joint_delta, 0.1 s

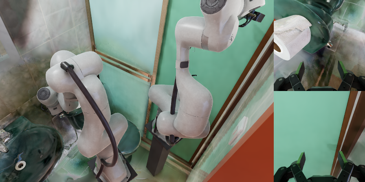R joints -40 -81 -3 -104 -42 88 15, -143 -377 832, 7 -94 -34, -100 -7 0, 87. L joints 7 10 -1 -143 -82 166 -133, 511 287 89, 42 -21 -88, -51 75 -42, 88. Camera -431 428 1137, 51 -46 -73, -63 -78 5

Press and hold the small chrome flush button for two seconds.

R500500500500500500500501 L503483510489520509483500
